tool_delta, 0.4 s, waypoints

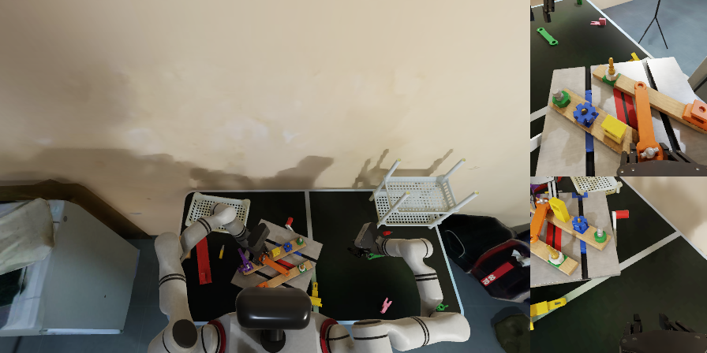R 354 1176 355, -33 90 30, 53 -9 84, 31. L -7 1216 314, 43 86 -26, -53 1 -85, 37. Camera 1329, 0 87 50, 100 0 0

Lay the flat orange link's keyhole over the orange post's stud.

R500500500500500500501 L500500500499500502512
